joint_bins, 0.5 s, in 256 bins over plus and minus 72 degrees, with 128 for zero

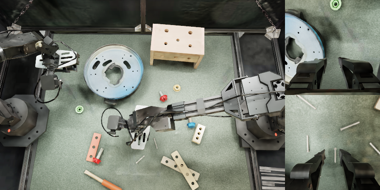R joints 5 31 -3 -2 65 13, -40 -7 31, 1 -4 -100, -100 9 -1, 27. L joints 44 -20 45 -7 56 139, 177 266 116, 1 -20 -98, -1 98 -20, 22. Camera -181 -7 887, 32 0 -95, 2 -100 0

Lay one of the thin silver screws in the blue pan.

128 128 128 128 128 128 116 134 115 137 128 132 133 102
